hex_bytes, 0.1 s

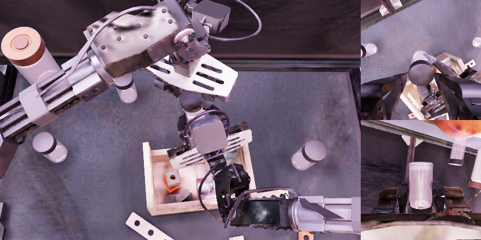R 23 598 261, -30 21 93, -93 14 -33, 35. L 16 545 256, 13 99 9, 90 -8 -43, 46. Camera 752, 0 93 36, 100 0 0

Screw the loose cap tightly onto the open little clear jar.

7FB7FE801800800800FFF8027F6809800800800000
